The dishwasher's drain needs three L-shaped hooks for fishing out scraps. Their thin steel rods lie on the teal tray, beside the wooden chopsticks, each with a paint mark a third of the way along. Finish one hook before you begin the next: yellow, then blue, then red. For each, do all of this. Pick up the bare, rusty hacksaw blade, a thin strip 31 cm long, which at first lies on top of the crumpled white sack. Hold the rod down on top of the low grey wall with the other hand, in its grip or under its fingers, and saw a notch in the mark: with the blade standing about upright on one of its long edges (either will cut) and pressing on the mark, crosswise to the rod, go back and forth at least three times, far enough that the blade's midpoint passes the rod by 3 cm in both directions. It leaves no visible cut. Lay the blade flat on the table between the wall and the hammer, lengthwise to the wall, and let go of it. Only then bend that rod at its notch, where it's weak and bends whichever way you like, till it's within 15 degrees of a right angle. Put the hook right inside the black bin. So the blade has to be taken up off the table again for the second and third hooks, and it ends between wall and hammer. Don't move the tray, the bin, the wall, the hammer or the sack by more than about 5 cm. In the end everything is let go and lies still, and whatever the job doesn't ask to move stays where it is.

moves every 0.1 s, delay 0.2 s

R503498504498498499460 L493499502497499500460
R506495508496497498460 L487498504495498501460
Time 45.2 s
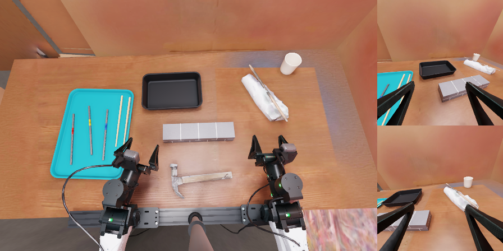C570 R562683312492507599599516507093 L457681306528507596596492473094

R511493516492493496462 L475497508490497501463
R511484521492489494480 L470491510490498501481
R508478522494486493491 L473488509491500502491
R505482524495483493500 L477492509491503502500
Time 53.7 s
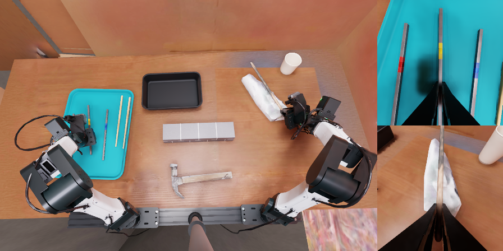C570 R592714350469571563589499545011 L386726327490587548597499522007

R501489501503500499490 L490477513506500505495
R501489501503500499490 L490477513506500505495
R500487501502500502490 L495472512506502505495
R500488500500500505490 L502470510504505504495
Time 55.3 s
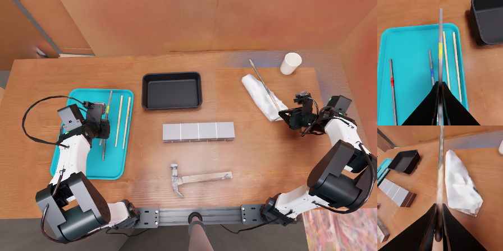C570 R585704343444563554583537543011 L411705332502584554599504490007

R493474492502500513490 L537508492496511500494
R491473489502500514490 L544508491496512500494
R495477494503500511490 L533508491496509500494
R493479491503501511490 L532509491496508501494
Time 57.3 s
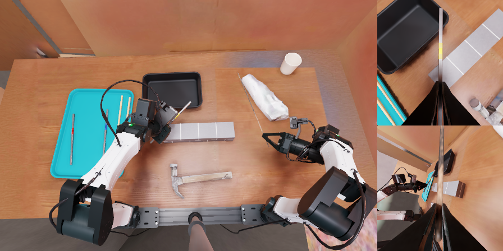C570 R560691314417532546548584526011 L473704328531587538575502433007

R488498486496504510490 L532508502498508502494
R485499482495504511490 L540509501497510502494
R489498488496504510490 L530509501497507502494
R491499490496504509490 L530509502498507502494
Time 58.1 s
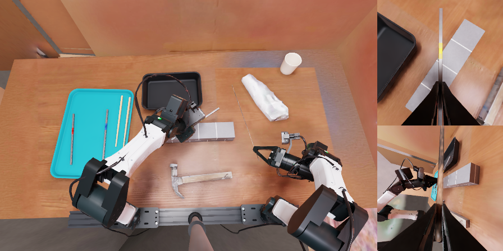C570 R551692302415525547535593513011 L497706327538588528558501419007

R492505492495503507490 L535512500497510501494
R490508490494502507490 L543514500498512501494
R492505493495502506490 L533514498497510501494
R493508495495501504490 L529517497497510502494
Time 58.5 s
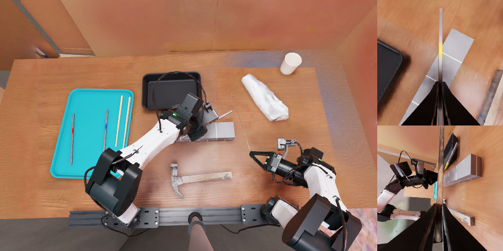C570 R548695298416523549531595508011 L508707328540588524550501413007

R495510496496501503490 L526519498497509502494
R495512495495501503490 L527520499498509501494
R496510496495500503490 L521519497498508501494
R497511498496500502490 L514518498498506501494
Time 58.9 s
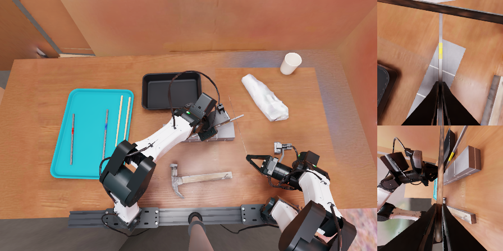C570 R546698296416524549529596504011 L518710328542589519541500409007

R498513499 L509516500499504501494
R498514498496500502490 L507516501499503500494
R498512498496500502490 L506516501
R499511499497500501490 L505517499498503501494
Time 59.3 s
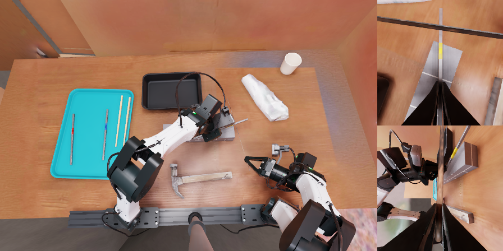C570 R545701296416524549529596502011 L521713327542589516537499407007

R499508499 L504517498498502501494
R499509499497499501490 L503515498498502501494
R499509499 L503514498
R499509499 L502515497498502502494
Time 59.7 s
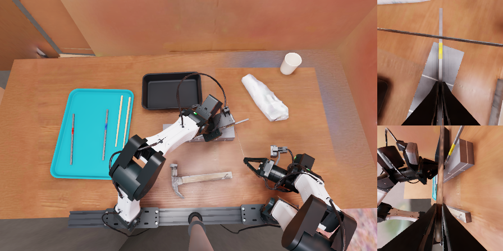C570 R545704295416525549528596500011 L522714328543589516537500407007

R499506499 L502515497498502502494
R499504499 L502515497498502502494
R499503500 L502514497498502501494
R499503500 L502514498
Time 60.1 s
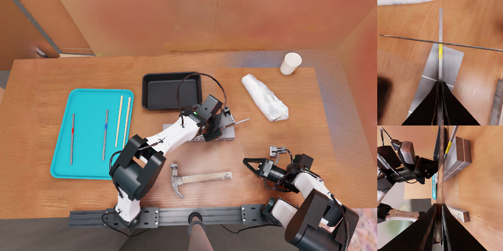C570 R545706295416525548528596498011 L522715328543589516536500407007

R499502500 L501511497
L501506497
L500505498
L499505498
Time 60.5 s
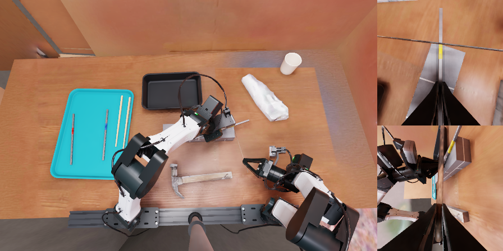C570 R545707295416525548528596498011 L523717328543589515535499406007

L499505498
L499505498
L499505498
L498504498
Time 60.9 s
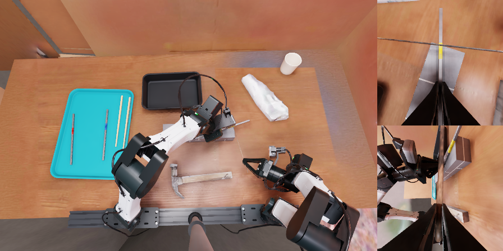C570 R545707295416525547528596498011 L523717328543589515535499406007

L498504498
L498504498
L498504499
L498504499
L498504499
L498504498
L498504499
R503511506503499500490 L498504498
R507521512505497499490 L498504499
R502526501497497499490 L498503499
R499523492493498497490 L498503499
R502515502494497494490 L498503499
R505512511495497494490 L498503499
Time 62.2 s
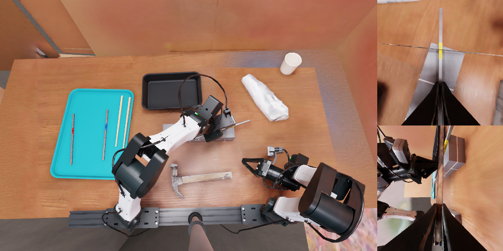C570 R546713296414523546527596501011 L523717328544589515535499406007

R505511526494494494490 L499503499
R506511537494492495490 L499503499
R505510538492493496490 L499503499
R502511539492493496490 L499502499
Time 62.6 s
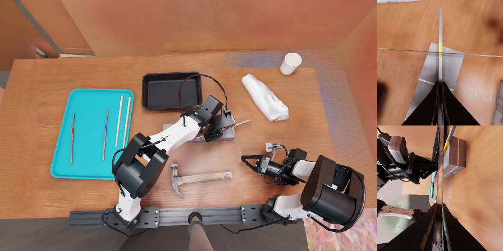C570 R545714301412524541529596506011 L523717328544589515535499406007

R499511541493492495490 L499502499
R499512538494493495490 L499502499
R500511528494495494490 L499502499
R501511519494497494490 L499502499
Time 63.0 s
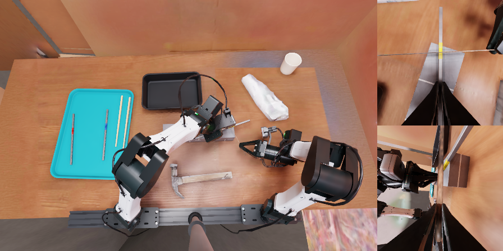C570 R544714314408524531528596509011 L523717328544589515535499406007

R504510505494500494490 L499502499
R507509493494504495490 L499502499
R510508476493508495490 L499502499
R511508462492511495490 L499502499
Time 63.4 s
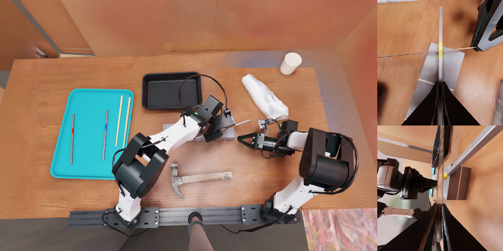C570 R543715319407524527527596510011 L523717328544589515535499406007

R512508464492511495490 L499502499
R510508464494511494490 L499502499
R508509461494511494490 L499502499
R506509462494510494490 L499502499
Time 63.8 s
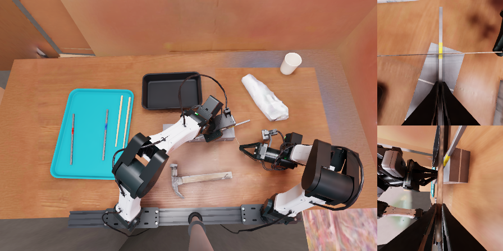C570 R545714309409523535526596505011 L523717328544589515535499406007

R504510472495508494490 L499502499
R504511479496505493490 L499502499
R505511494495501494490 L499502499
R506511507495498494490 L499502499
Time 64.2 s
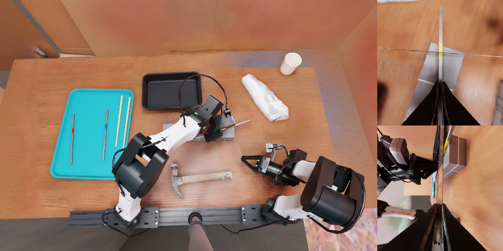C570 R545713298413523543527596502011 L523717328544589515535499406007

R506511523495495494490 L499502499
R506511536494492494490 L499502499
R505511538493493495490 L499502499
R502511539493492495490 L499502499
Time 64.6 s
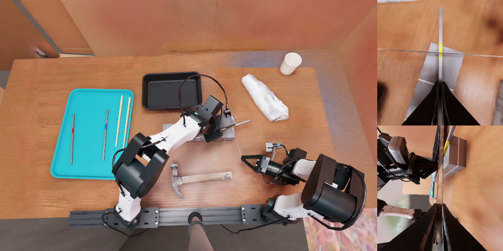C570 R545714301412524541528596506011 L523717328544589515535499406007

R499511540493492496490 L499502499
R498511537493493495490 L499502499
R499511527493495495490 L499502499
R500510519493497495490 L499502499
